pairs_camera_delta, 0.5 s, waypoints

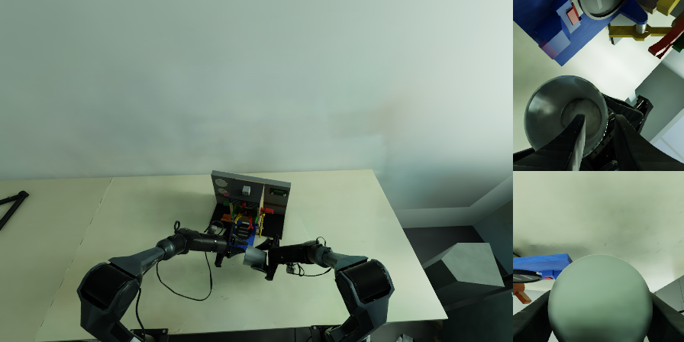R 4 323 840, -80 29 53, -21 69 -69, 67. L -53 276 828, 81 26 53, 36 -93 -9, 25. Camera 936, 1 -66 -75

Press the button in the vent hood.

R: position x=+0 y=+0 z=+0 grip=-40 | L: position x=+20 y=+1 z=+13 rotation rx=+1.1 ry=-0.3 rz=+0.0 grip=+1
